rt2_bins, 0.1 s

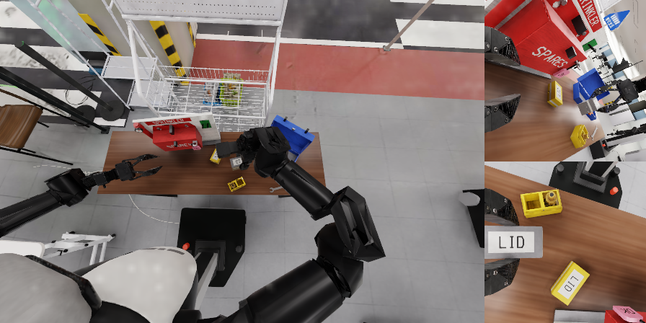R 423 -237 156, -8 24 -97, 96 28 -1, 45. L 416 149 149, 39 -88 -26, -87 -26 -41, 43. Camera 240 -253 854, 26 0 -97, 2 -100 0

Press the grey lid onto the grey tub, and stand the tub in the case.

0 131 122 130 129 129 119 255 128 128 128 128 128 128 143
